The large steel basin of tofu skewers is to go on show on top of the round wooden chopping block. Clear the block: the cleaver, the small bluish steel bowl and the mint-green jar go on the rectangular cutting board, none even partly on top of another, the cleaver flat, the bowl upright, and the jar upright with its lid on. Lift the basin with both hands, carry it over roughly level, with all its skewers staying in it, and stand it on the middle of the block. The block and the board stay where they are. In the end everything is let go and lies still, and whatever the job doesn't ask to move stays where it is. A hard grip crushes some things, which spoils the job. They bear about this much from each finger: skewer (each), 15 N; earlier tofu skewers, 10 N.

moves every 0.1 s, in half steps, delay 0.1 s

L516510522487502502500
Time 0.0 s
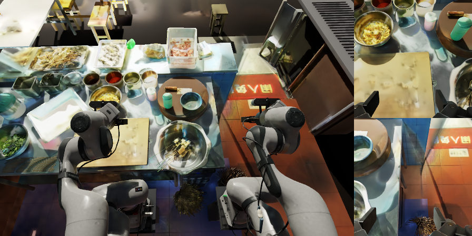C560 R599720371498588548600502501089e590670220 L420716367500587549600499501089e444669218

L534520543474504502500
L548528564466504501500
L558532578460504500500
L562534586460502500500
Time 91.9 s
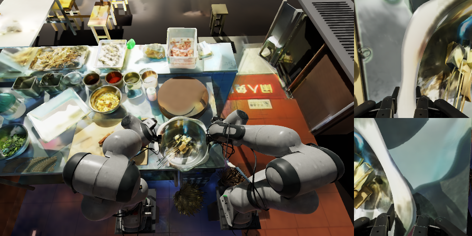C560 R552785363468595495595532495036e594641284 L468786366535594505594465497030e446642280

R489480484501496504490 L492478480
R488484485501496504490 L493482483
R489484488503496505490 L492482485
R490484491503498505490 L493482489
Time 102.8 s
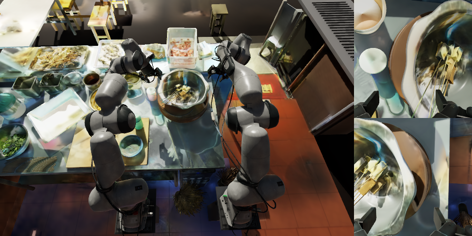C560 R563750467465593495593535497089e581678351 L463752468535594504594465498089e428677346

L499498504
L499496504
L501496503
hold
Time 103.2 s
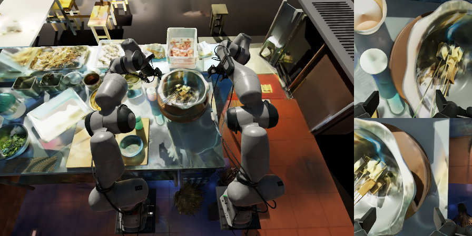C560 R562750467465594495594535497089e581678351 L462752468535594504594466497089e428677346

hold
hold
hold
hold
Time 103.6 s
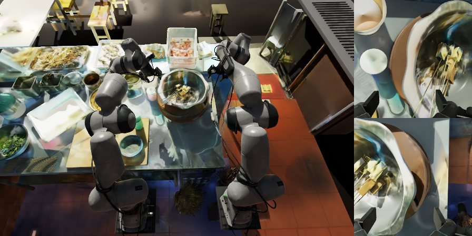C560 R562750467465594495594535497089e580678351 L463752468535594504594466497089e428677346

hold
hold
hold
hold
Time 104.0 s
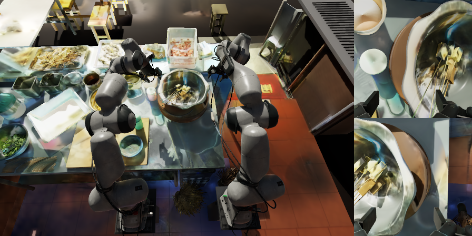C560 R562750467465594495594535497089e580678351 L463752468535594504594466497089e428677346

hold
hold
hold
hold
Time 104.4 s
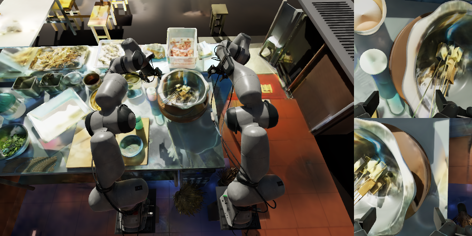C560 R562750467465594495594535497089e580678351 L463752468535594504594466497089e428677346

done
